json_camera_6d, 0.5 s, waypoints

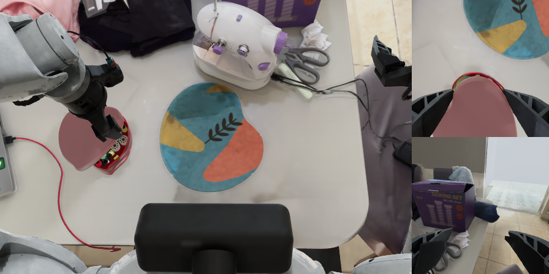R 337 -171 796, -21 -75 63, 97 -25 3, 79. L -185 -34 887, 23 34 91, 48 78 -41, 68. Camera 886, -5 -38 -92
{"right": {"position": [0.337, -0.171, 0.796], "rotation": [-0.134, -0.618, -0.774, 0.968, -0.248, 0.030], "gripper": 0.079}, "left": {"position": [-0.185, -0.034, 0.887], "rotation": [0.848, -0.529, -0.016, 0.477, 0.777, -0.410], "gripper": 0.068}}

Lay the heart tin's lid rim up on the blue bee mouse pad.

{"right": {"position": [0.307, -0.151, 0.795], "rotation": [-0.172, -0.553, -0.815, 0.917, -0.393, 0.073], "gripper": 0.025}, "left": {"position": [-0.166, -0.043, 0.867], "rotation": [0.807, -0.583, -0.091, 0.473, 0.732, -0.491], "gripper": 0.062}}
